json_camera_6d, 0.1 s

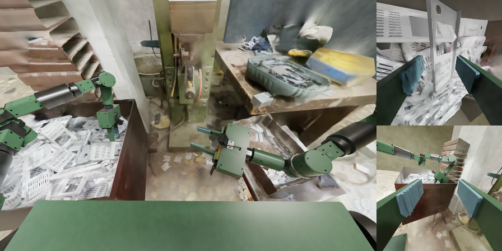R 32 40 425, -93 -28 24, 36 -82 45, 57. L -385 55 666, -6 92 38, 16 38 -91, 52. Base. Head 0 50. Camera 1259, 0 -64 -77
{"right": {"position": [0.032, 0.040, 0.425], "rotation": [-0.066, -0.507, -0.860, 0.360, -0.815, 0.453], "gripper": 0.057}, "left": {"position": [-0.385, 0.055, 0.666], "rotation": [0.986, -0.004, 0.170, 0.158, 0.384, -0.910], "gripper": 0.052}, "base": [0.000, 0.000, 0.000], "head": [-0.001, 0.873]}

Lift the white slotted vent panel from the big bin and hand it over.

{"right": {"position": [0.032, 0.040, 0.425], "rotation": [-0.065, -0.509, -0.858, 0.361, -0.814, 0.455], "gripper": 0.056}, "left": {"position": [-0.386, 0.057, 0.666], "rotation": [0.985, -0.004, 0.171, 0.159, 0.385, -0.909], "gripper": 0.052}, "base": [0.000, 0.000, 0.000], "head": [0.000, 0.872]}
